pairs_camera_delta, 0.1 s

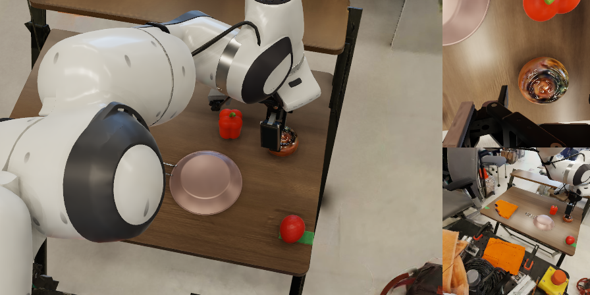R 114 -32 1125, 11 55 83, 31 -81 50, 88. Camera 987, 0 -52 -85

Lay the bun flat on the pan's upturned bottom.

position x=+6 y=+14 z=+25 rotation rx=-0.4 ry=+1.3 rz=+0.0
